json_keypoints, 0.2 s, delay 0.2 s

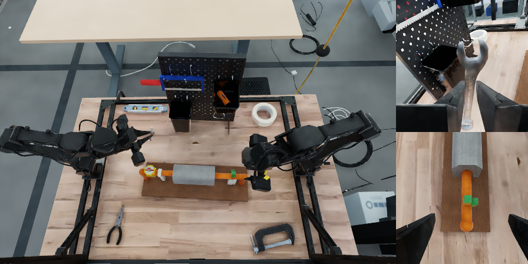R -58 -181 232, 4 49 -87, 100 -7 1, 79. L 68 173 247, 48 -79 -38, -87 -42 -24, 12. Camera -314 -31 1029, 45 2 -89, 0 -100 -3
{"right": {"points": [-62.6, -239.5, 336.7, -107.5, -178.0, 231.6, -8.8, -184.5, 232.2]}, "left": {"points": [9.6, 268.0, 291.9, 53.9, 166.7, 242.8, 81.4, 179.9, 250.4]}}

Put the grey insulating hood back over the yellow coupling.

{"right": {"points": [-62.8, -239.6, 336.6, -108.0, -178.1, 231.4, -8.5, -184.7, 232.0]}, "left": {"points": [24.6, 246.8, 288.9, 87.9, 146.4, 268.7, 104.0, 157.9, 272.0]}}
